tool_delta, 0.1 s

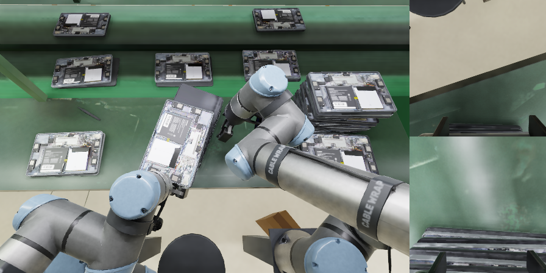R 70 670 343, -27 96 11, -28 3 -96, 88. L -114 649 131, -1 97 25, -96 -8 28, 88. Camera 771, 1 91 41, 100 -1 0

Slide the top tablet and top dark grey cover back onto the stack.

R503479501498500493501 L489499501500500500500
